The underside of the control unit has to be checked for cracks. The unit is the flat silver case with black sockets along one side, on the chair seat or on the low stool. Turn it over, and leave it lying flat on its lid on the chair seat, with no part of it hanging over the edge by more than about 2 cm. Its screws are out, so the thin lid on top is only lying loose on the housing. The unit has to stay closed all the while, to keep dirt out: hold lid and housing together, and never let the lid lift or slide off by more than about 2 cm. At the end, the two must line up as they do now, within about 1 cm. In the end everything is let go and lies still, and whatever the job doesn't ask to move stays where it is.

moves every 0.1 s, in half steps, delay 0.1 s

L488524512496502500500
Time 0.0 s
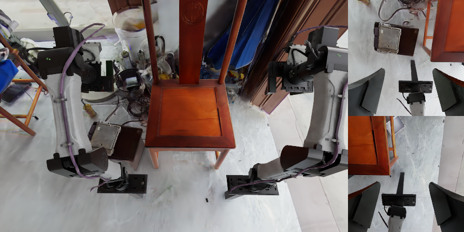C561 R594644354499589546600501499087 L431641355499587550600501499087

L476550524491504500500
L468572536488506499500
L472558535493504499500
L474556540495506498500
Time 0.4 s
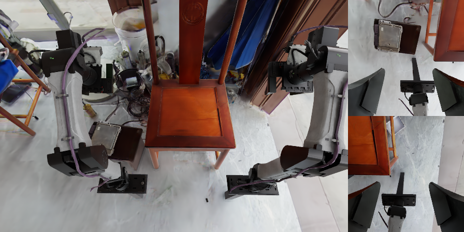C561 R594644354499589546600501499087 L428650358499590543600501498087

L473556543497508499500
L467570543495508498500
L474558536497508497500
L474558536497508497500
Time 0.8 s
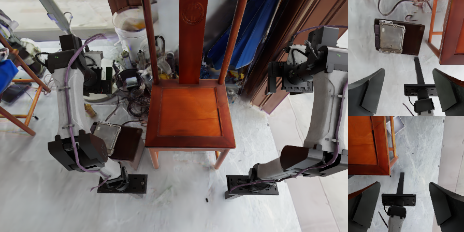C561 R594644354499589546600501499087 L423659363500592539600501496087

L473558538499508498500
L467572539497508497500
L475562531496506495500
L473564532496506495500
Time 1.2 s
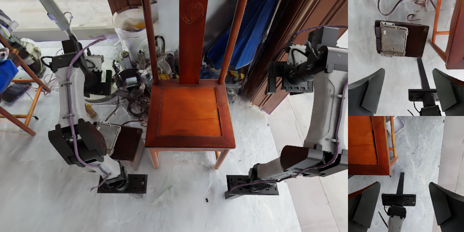C561 R594644354499589546600501499087 L419669367501593536600501494087

L472564535497508497500
L468576536497508497500
L475564527497506497500
L475566527496506495500
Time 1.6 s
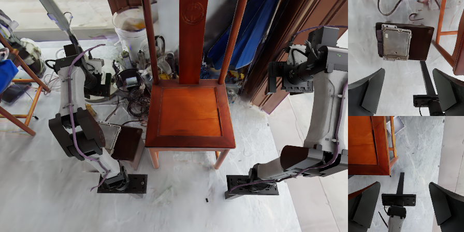C561 R594644354499589546600501499087 L414679372502594533600501491087

L474566529497506497500
L468580532496508495500
L475568522496506495500
L474568520496506495500
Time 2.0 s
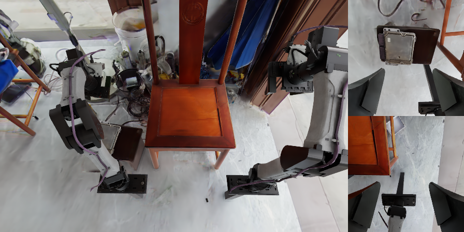C561 R594644354499589546600501499087 L410689376503595530599501489087

L473568523497506497500
L470582526496508495500
L478570519494506496500
L477572517496506495500
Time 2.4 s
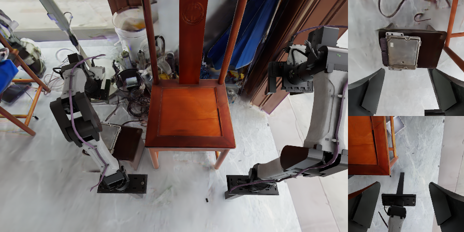C561 R594644354499589546600501499087 L406699380503596528599500487087

L474572520497506497500
L469584523496506495500
L476570515494504496500
L475568518497506497500
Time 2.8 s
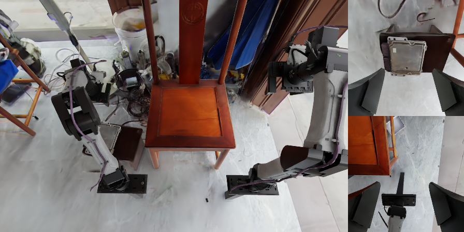C561 R594644354499589546600501499087 L402711382504597524599499485087

L470562526499506498500
L466568531502506499500
L469560525
L473552519499504498500
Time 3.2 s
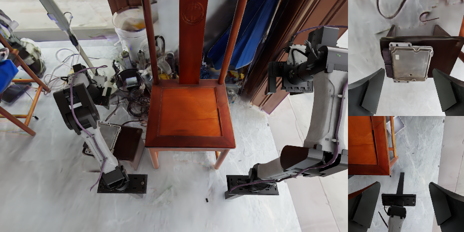C561 R594644354499589546600501499087 L399721385505597522598499483087

L477540521
L477538521502504499500
L480538513
L483532510499504498500
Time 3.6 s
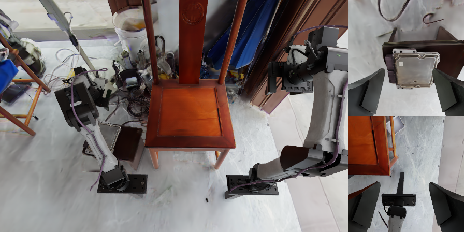C561 R594644354499589546600501499087 L396727387504597522598500481087

L484526509
L484522509
L485522507
L487524506
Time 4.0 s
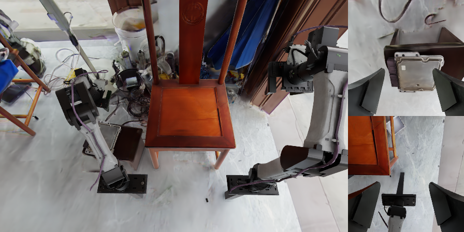C561 R594644354499589546600501499087 L395730389504597522598500480087

L487526506
L490522502
L492516501
L492510501
